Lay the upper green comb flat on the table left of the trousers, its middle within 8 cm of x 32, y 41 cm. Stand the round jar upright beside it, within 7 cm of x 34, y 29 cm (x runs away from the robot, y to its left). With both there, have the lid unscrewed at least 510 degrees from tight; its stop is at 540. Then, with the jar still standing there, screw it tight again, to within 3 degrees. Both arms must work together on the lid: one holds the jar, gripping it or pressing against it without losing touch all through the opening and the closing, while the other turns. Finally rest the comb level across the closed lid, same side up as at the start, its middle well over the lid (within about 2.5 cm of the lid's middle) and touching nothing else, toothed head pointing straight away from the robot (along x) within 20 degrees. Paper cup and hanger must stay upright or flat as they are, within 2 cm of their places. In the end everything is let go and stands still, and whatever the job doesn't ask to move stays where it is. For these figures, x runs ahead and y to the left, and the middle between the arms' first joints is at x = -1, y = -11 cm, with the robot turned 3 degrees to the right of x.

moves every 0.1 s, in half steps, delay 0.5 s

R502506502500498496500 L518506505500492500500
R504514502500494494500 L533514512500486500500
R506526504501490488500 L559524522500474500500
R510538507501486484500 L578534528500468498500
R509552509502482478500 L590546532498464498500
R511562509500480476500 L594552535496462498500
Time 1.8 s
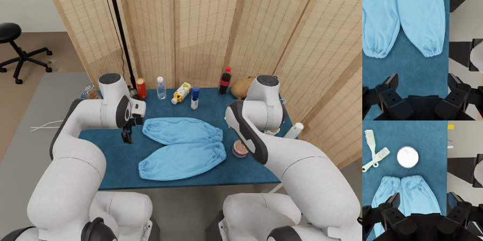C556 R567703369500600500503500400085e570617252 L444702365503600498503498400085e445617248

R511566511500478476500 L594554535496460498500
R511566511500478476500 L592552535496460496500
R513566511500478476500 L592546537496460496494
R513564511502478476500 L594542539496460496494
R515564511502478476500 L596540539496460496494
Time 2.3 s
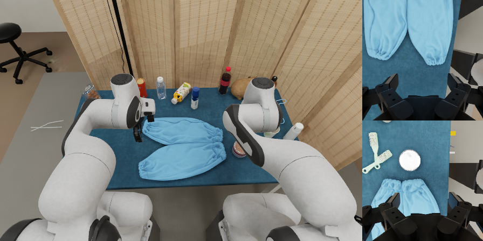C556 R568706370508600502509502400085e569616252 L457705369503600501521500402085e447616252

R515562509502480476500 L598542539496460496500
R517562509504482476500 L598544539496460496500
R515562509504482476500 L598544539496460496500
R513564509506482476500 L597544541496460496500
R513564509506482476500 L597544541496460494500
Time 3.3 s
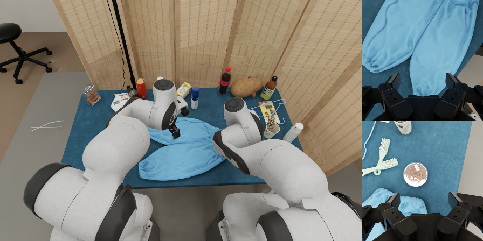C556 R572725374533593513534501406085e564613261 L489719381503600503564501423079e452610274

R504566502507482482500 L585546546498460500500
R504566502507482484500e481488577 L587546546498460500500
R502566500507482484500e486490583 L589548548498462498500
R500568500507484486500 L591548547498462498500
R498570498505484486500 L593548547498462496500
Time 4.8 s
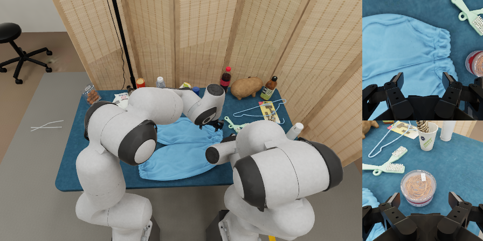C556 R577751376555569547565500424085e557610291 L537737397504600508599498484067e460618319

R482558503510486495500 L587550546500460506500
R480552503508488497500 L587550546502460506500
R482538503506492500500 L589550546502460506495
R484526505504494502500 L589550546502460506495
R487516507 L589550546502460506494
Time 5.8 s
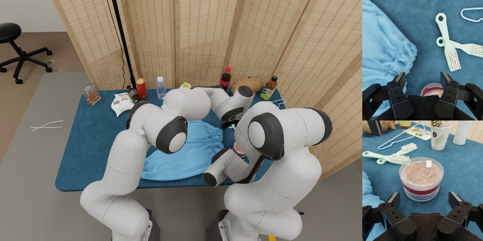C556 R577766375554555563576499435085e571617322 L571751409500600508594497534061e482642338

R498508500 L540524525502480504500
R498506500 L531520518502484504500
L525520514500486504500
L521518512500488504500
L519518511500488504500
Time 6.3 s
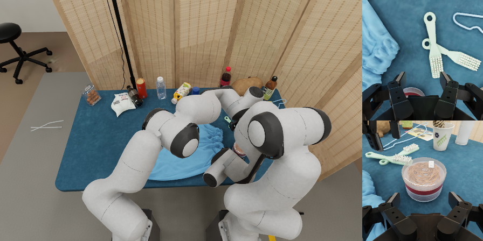C556 R576766376553554565577500436085e571617323 L581756414498600508588498548060e491654341

R502496500 L521518512500488502500
R502496500 L521518510500488502500
R502496500 L522520508500486502500
R502496500 L516518505498488504500
R502496500 L512516503498492504500
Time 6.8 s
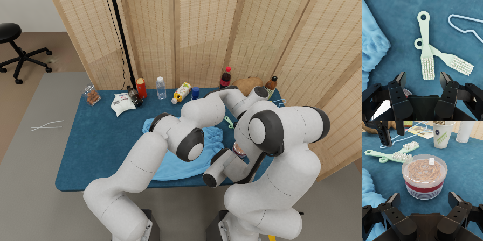C556 R576767376553555564577500436085e572618325 L586757416497600509584498554060e496661341

R502496500 L508512503498494502500
R502496500 L506510500
R502496500 L502510500
R502496500 L502510498
R502496500 L502510498
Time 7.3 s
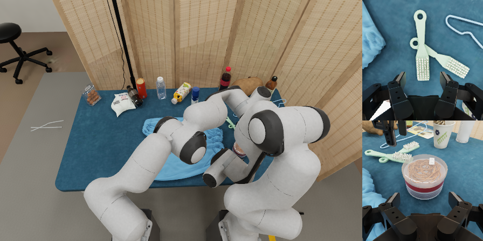C556 R576767376553555564577500436085e572618325 L589759418496600509582498557060e498666341

R502496500 L502508498
R502496500 L502504498
hold
R502496500
L498496502
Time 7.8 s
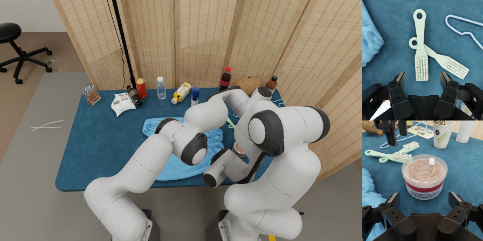C556 R576767376553555564577500436085e572618325 L589760418496600508581499558060e499669341

hold
hold
hold
hold
hold
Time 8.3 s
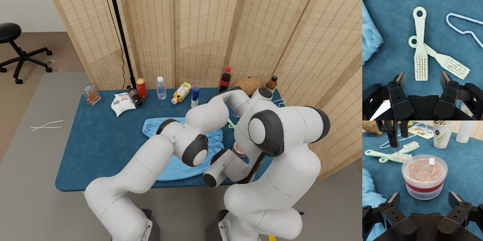C556 R576767376553555564577500436085e572618325 L590760418495600508581499559060e500670341

hold
hold
hold
hold
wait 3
R505512508 L498516496
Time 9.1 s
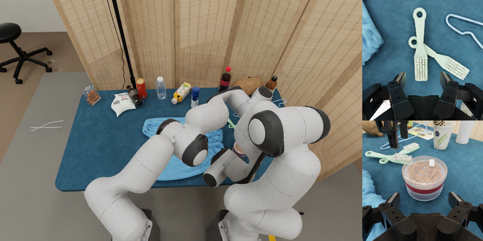C556 R576767376553555565577500436085e572618325 L590760418495600508581499559060e500670341

R513524513500496500500 L498530496500498502500
R521532521 L498546494
R525536522498498500500 L500554494500496502500
R519540519 L502554494
R509538517 L508538499
R507536521 L512530503
R504532522 L514524505504496496500
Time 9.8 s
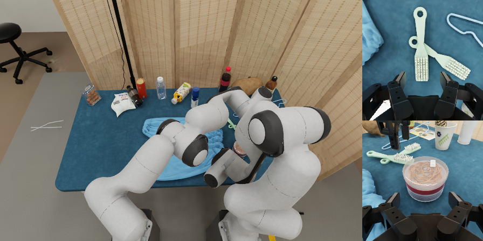C556 R577767378551554567579500439085e572618325 L589762418495600507581500559060e500671341

R508530525 L514522507504496496500
R507530521 L514520507504498496500
R509530521 L515520509504498496500
R509530521 L515520509504498496500
R508530523 L517522509504498494500
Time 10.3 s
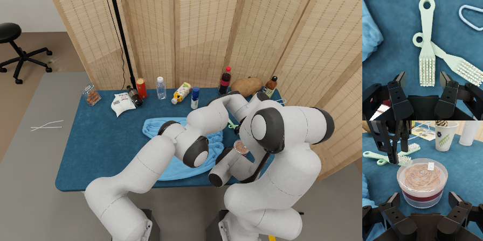C556 R581768380551554567580500439085e575619327 L588769416492600506580503560060e501674341

R507530521 L517520509504498494500
R505530516 L517516509504500494500
R501532512 L515510511504500496500
R499532508 L515506511504500496500
R499532508 L515506511504500496500
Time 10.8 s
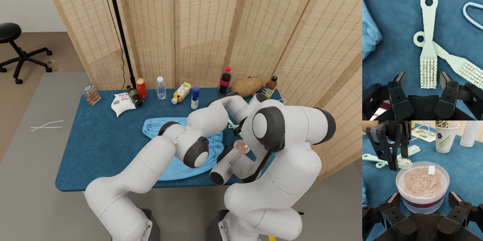C556 R582768382551554567579501439085e576620327 L587772415492600505579503561060e501675341

R499532508 L513506509
R498530506 L514508507
R496528500496500502460 L510506505504500498460
R494526494496500502460 L506504504502500498460
R495522490496500502460 L502500502502498500460
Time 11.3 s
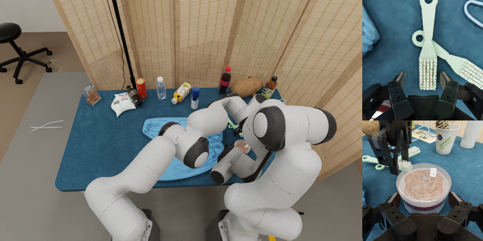C556 R583768383551553567579501439085e577620328 L588773416493600505579502561060e501676341

R493522487496500504460 L498498502500498500460
R493522487496500504460 L498498500500498500471
R493522487494500504490 L496500498500500500471
R493522485494502504490e499508514 L498500498500500500471
R493522485494502504490
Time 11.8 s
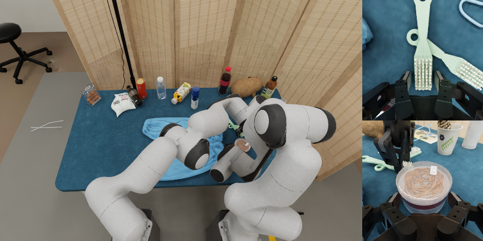C556 R584769386552552568579500439083e578622330 L590774417494600507580500561029e502678341

R493522485494502504490
R493522485494502504490
R493522485494502504490
R493522485494502504490
R493522485494502504490
R493522485494502504490 L496500498
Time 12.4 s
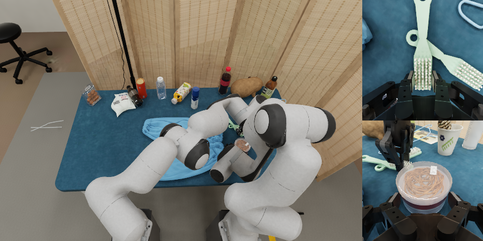C556 R584769386552552568579500439083e578622330 L590774417494600508579500561030e502678341

R493522485494502504490 L496498498
R493522485494502504490 L496498498
R493522485494502504490 L496498498
R493522485494502504490 L496498498
R493522485494502504490 L496498498
R493522485494502504490 L496498500
R493522485494502504490 L496498500
R493522485494502504490
R493522485494502504490
R493522485494502504490
R493522485494502504490
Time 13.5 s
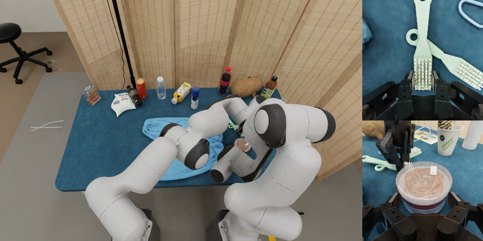C556 R584769386552552568579500439083e578622330 L590774417494600508579500561030e502677341

R493522485494502504490
R493522485494502504490
R493522485494502504490
R493522485494502504490
R493522485494502504490 L502468500
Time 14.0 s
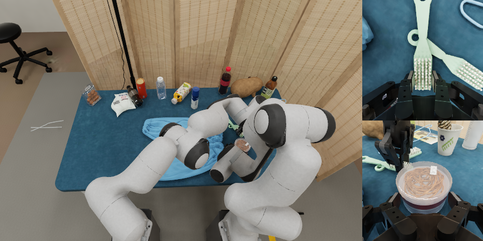C556 R584769386552552568579500439083e578622330 L589774417494600508579500561030e502676341

R493522485494502504490 L502440500
R493522485494502504490 L500442498
R493522485494502504490 L486428493498504502490
R493522485494502504490 L473424486496508504490
R493522485494502504490 L465424484494510504490
R493522485494502504490 L444434476494520504490
R493522485494502504490 L424448471492528501490
R493522485494502504490 L408470463492536501490
R493522485494502504490 L399486461492540499490
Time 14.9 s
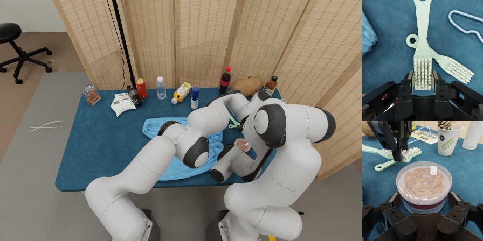C556 R584769386552552568579500439083e578622330 L590763418496599510579497561030e500670340

R493522485494502504490 L397496459494542500490
R493522485494502504490 L399498457494542500490
R493522485494502504490 L401496457496542498490
R493522485494502504490 L405494459496542498490
R493522485494502504490 L406490463498544498490
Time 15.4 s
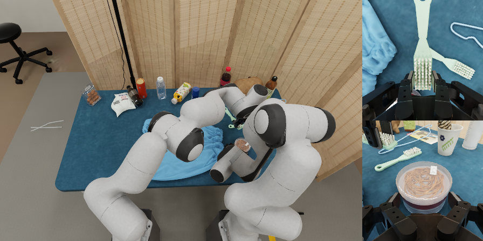C556 R584769386552552568579500439083e578622330 L578754417495599509587500549030e492654339

R493522485494502504490 L408490465498544498490
R493522485494502504490 L410488468498544498490
R493522485494502504490 L410488468498544498490
R493522485494502504490 L412488468498544498490
R493522485494502504490 L414488470498542498490
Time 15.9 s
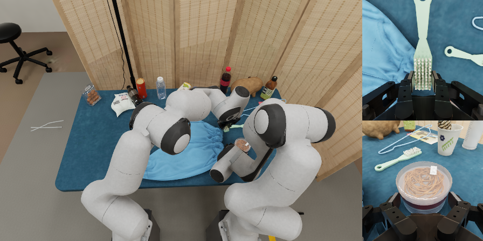C556 R584769386552552568579500439083e578622330 L559755412497600508596501528030e480639337

R493492485494502504490 L418488470498542496490
R491462485494502504490e455458431 L420488472498542496490
R491460485494502504490 L447488480498532496490
R475436488496496504490 L451486483498530496490
R461412491500490500490 L455486483498530496490
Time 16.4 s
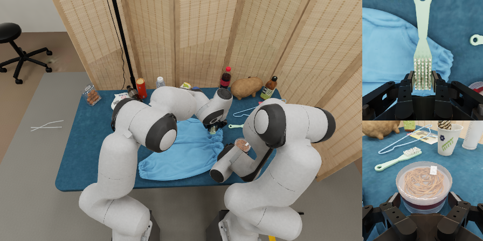C556 R584769386552552568579500439083e578621330 L540754407498600507600502503030e470629332

R460404493504490498490 L463488487500528496490
R442404496506484496490 L451488487500532496490
R426416493506478494490 L439488484500536496490
R412432490506474494490 L429486483500540496490
R407448489506474494490 L421484482500542498490
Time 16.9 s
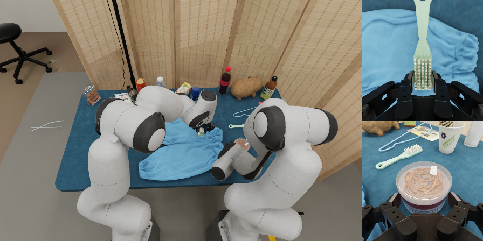C556 R582768386549557566580500441082e575618325 L525754403499600506599502485030e462623327

R405458489506474496490 L419484482500542498490
R405462489504472496490 L421482482500542498490
R404462495504472496490 L423482483500542496490
R402462501504470496490 L423484483502544496490
R399462505504468496490 L423484485502544496490
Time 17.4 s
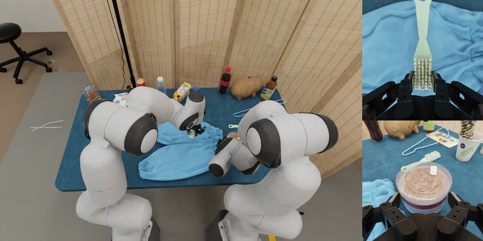C556 R568759390538557573588501453082e568614315 L511754399501600505594501466030e457619322

R395464505504468498490 L423484485502544498490
R395466505504466498490 L423484487502542498490
R395468505504466498490 L425482489504542498490
R396472503504466498490 L425482489504544498490
R394476501504466500490 L422484491504544498490
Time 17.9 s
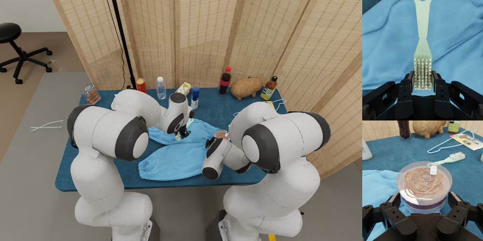C556 R551757391526557578595500469082e564613313 L493754395502600503583500445030e452615315

R392482498502466500490 L420484490504544498490
R390488494500468500490 L418484494504542498490
R388492492498468500490 L418484494504544498490
R385494488498466500490 L418484496504544500490
R387494486498466500490 L418484496504544500490
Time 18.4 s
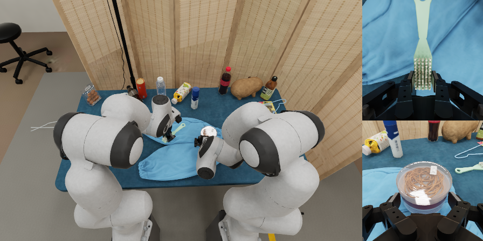C556 R533753395510555583599500489082e562613313 L475753390503600501568499426030e449612308

R387494484498468500490 L418484496502542500490
R387494480498468500490 L418484494502544498490
R387494478500468500490 L418484494502542498490
R386496474500468500490 L416484494502544498490
R386496470498468498490e477510512 L416484494502544500490
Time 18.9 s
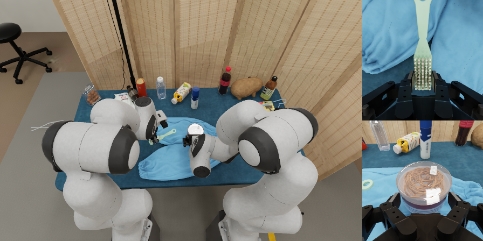C556 R515752396493554584600500508082e561615316 L457753386502600500548499412030e448611302

R386496466498468498490e475510512 L416484494500544500490
R386496464498468498490 L414484494500544500490
R388496462498468498490 L412484494500544500490
R392498462498470498490 L410484494500544500490
R395498458498470500490 L408484494500544502490
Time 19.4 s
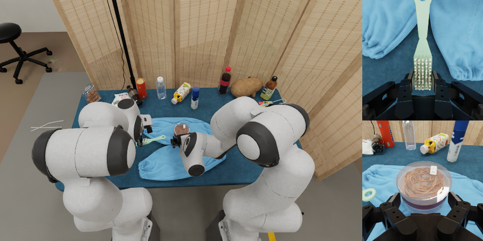C556 R496752396478554581597500525082e559617322 L440752382502600500526500403030e445610299

R393498456498470500490 L408484492500546502490
R393498450498470500490 L406484491498546504490
R392498446498470498490 L404482491498546504490
R390498442498472498490 L402482493498546504490
R388496438498472500490 L400482497498546502490
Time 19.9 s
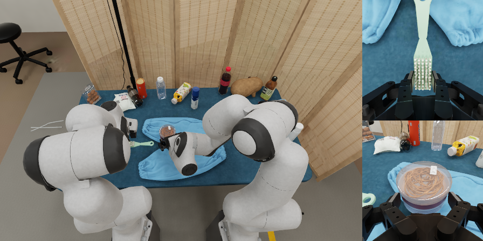C556 R478751392465554577591500542082e556620327 L423752378503600501504501400030e443610297

R388496434498472500490 L398482499498546502490
R391494432498470500490 L396482503498546502490
R391494430498470500490 L394486503498546504490
R393492430498472500490 L392488502496546504490
R391492428498472500490 L390494502496546504490
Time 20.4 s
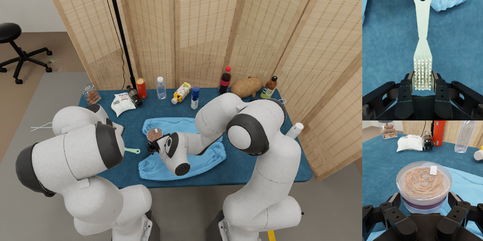C556 R461753387454554571584499555082e553625333 L407752373502600501480501402030e440609296

R391490428498472500490 L387498504496546504490
R389490426498470502490 L385502504494546502490
R389490426498470502490 L383506504494546502490
R391490426498470502490 L383518504494546502490
R391492426498472500490 L385526504494546502490
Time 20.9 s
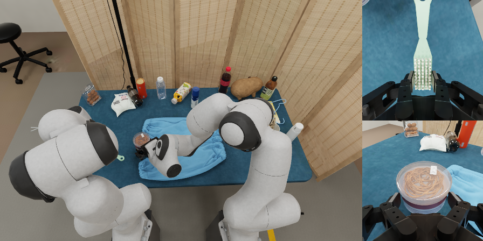C556 R445754380445554563575499566082e548630338 L390749369501600502457503410030e436610295

R391498426498472500490 L401550507494540502490
R393504428498472500490 L413568514494534502490
R408524437498476500490 L438586522496524502490
R426536447498482500490 L456590527498516500490
R443536456498486500490 L468582530498512500490
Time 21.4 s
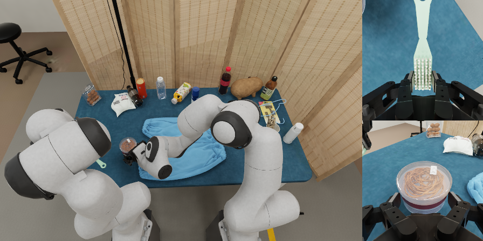C556 R428755372437554555565499576082e542637342 L372749365500600502436502423030e431611299

R455532461498488502490e473542516 L472568532500510500490
R460520465500490502490e479534511 L474554534500508500490
R466510470500492504490 L476542534502508500490
R468496470502494504490 L476532532502508500490
R472490472502494504490 L476528532502508500490
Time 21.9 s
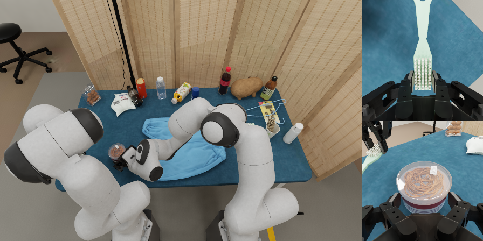C556 R416763366432555548557499582082e535646346 L365762362500600500428500430030e424615308

R476492468 L478526533502508500490
R478496466 L478526533502508500490
R478502466 L478528533502508500490
R478508466 L478530533502508500490
R480514467 L478530533502510500490
